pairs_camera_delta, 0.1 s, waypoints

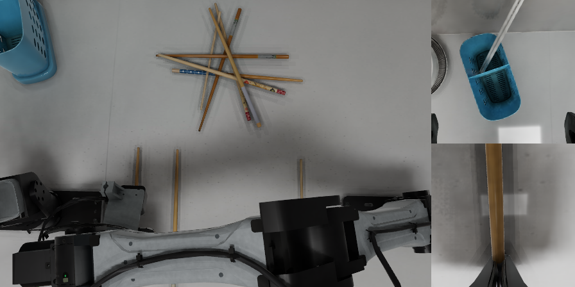R -142 176 677, 2 18 98, 100 2 -2, 6. L -338 -207 464, 3 -28 96, 100 4 -2, 98. Camera 712, -1 -18 -98

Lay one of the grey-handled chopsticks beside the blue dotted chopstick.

R: position x=-1 y=+0 z=-1 rotation rx=-0.3 ry=-0.4 rz=+0.2 grip=+14 | L: position x=+0 y=+0 z=+0
